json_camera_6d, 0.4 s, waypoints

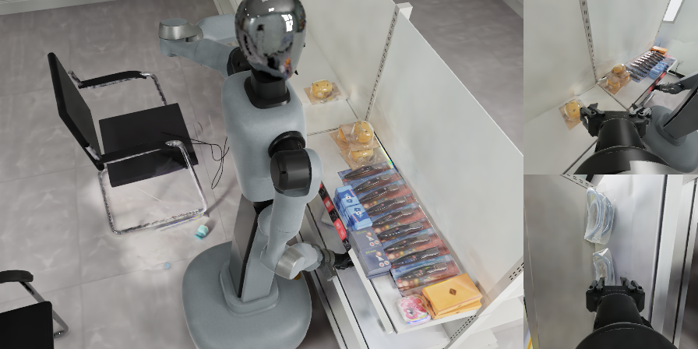R 403 359 1926, 77 17 61, -56 64 53, 45. L 128 -385 1935, 66 69 29, -46 68 -57, 102. Camera 1432, 0 -65 -76
{"right": {"position": [0.403, 0.359, 1.926], "rotation": [0.305, 0.749, -0.588, -0.559, 0.641, 0.526], "gripper": 0.045}, "left": {"position": [0.128, -0.385, 1.935], "rotation": [0.591, -0.244, -0.769, -0.464, 0.677, -0.571], "gripper": 0.102}}

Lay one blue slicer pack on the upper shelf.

{"right": {"position": [0.410, 0.367, 1.944], "rotation": [0.298, 0.751, -0.589, -0.558, 0.638, 0.531], "gripper": 0.036}, "left": {"position": [0.128, -0.385, 1.935], "rotation": [0.591, -0.244, -0.769, -0.464, 0.677, -0.572], "gripper": 0.102}}
